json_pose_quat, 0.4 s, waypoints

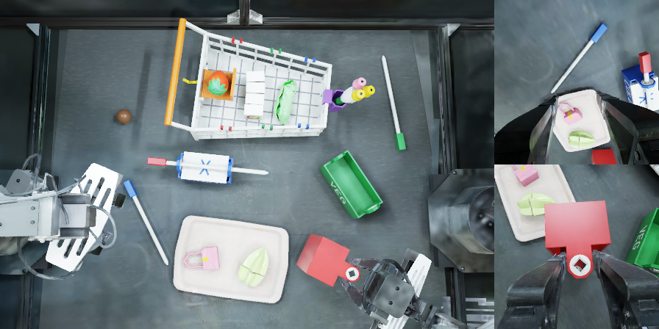R -88 -179 154, 35 61 -71, 88 -48 1, 26. L 2 219 170, 0 0 -100, 92 -39 0, 40. Camera 0 1 862, 14 -1 -99, 0 -100 1
{"right": {"position": [-0.088, -0.179, 0.154], "rotation": [0.191, -0.795, -0.471, -0.330], "gripper": 0.026}, "left": {"position": [0.002, 0.219, 0.170], "rotation": [0.000, 0.835, 0.550, 0.002], "gripper": 0.040}}

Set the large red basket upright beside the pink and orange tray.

{"right": {"position": [-0.092, -0.178, 0.185], "rotation": [0.198, -0.794, -0.473, -0.327], "gripper": 0.011}, "left": {"position": [0.003, 0.219, 0.170], "rotation": [0.001, 0.836, 0.548, 0.004]}}
